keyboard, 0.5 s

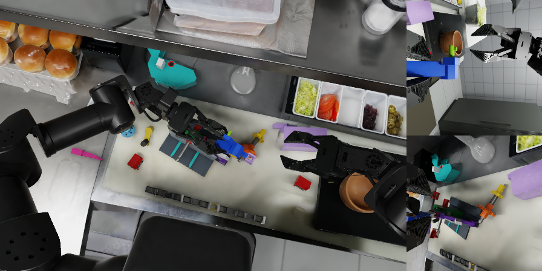R 206 829 169, -58 76 29, -25 17 -95, 34. L 61 871 183, 84 17 -51, -52 0 -86, 23. Camera 1110, 0 97 24, 100 0 0

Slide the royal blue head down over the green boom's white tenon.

L> a4 f5 w2 x14
